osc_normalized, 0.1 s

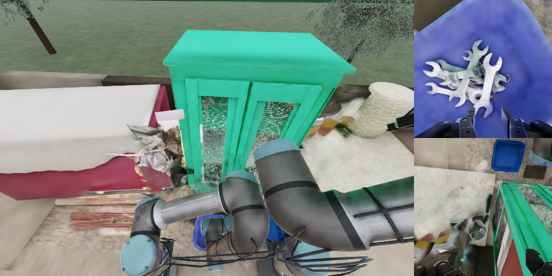R 267 -529 996, 49 -1 -87, -1 100 -2, 88. L 149 -23 119, -5 14 -99, -62 -78 -8, 40. Camera -83 63 1327, 68 0 -73, 0 -100 0

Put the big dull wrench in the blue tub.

[0.000, 0.000, 0.000, 0.000, 0.000, 0.000, -1.00, 0.000, 0.000, 0.000, 0.000, 0.000, 0.000, 0.10]
